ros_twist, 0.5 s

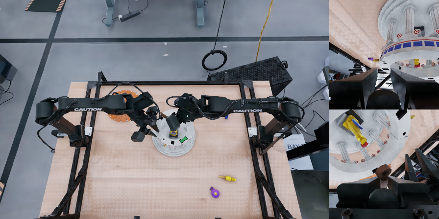R 62 -2 196, 7 70 -71, -66 57 49, 13. L 4 65 170, -38 -58 -72, 90 -40 -15, 22. Camera -265 1 1040, 41 3 -91, 1 -100 -2

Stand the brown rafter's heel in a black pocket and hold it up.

right_twist: {linear: {x: 0.000, y: 0.000, z: 0.000}, angular: {x: 0.00, y: 0.00, z: 0.00}}
right_gripper: {position: 0.000}
left_twist: {linear: {x: 0.056, y: 0.004, z: 0.002}, angular: {x: -0.21, y: 0.13, z: -0.13}}
left_gripper: {position: 0.022}
